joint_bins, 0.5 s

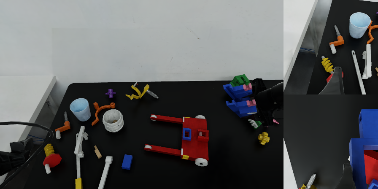R joints -11 97 -60 30 40 56, 379 -297 164, 38 26 -89, -92 1 -40, 56. L joints 10 32 -32 -1 42 -1, 200 324 290, 78 11 -61, 14 -99 0, 69. Camera 20 25 635, 68 3 -73, -1 -100 -4

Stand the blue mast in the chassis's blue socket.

143 128 126 168 150 135 38 128 128 128 128 128 128 177
